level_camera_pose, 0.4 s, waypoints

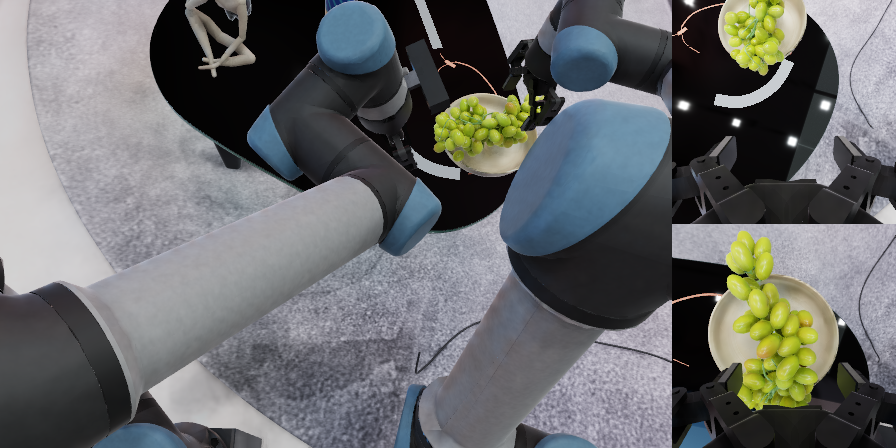R 345 736 584, -8 100 0, 21 2 -98, 85. L 110 658 460, 29 93 22, 30 13 -95, 85. Camera 882, 2 90 43, 100 -2 0
R586684396492600500521502402085 L528664365529593522530513405085

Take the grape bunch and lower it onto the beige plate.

hold
